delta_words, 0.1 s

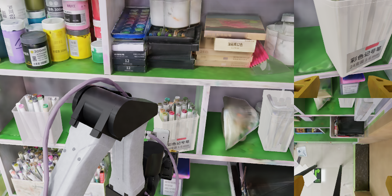R 362 260 451, 6 88 47, 99 -1 -11, 94. L 38 566 658, 25 21 95, 97 1 -25, 54. Camera 624, 0 51 86, 100 0 0

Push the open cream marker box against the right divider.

R right 0 L right 1 away 3 tipaway 0 close 1
